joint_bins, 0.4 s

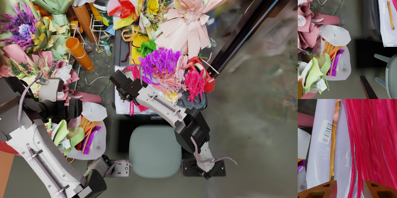R joints 49 124 106 -48 10 33, 363 139 113, 39 19 -90, 25 -96 -9, 24. L joints 37 76 96 -90 16 35, 225 346 311, 43 -1 -90, -1 -100 0, 94. Camera 43 42 869, 35 -1 -94, 0 -100 1

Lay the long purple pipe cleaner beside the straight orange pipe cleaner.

90 61 31 153 88 44 69 128 128 128 128 128 128 255
